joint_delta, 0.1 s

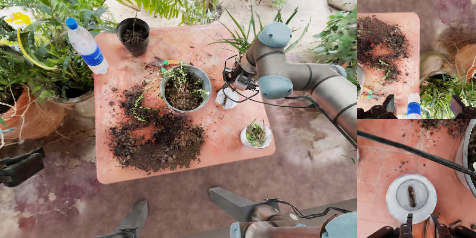R joints 81 -71 101 -119 -90 29, 588 -258 116, 0 1 -100, 60 80 0, 30. L joints 71 -125 112 -102 -81 -15, 376 360 413, 45 1 -89, 3 100 2, 87. Camera 315 77 773, 24 -12 -96, -16 -98 8

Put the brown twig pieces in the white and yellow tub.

R508537470493504632501
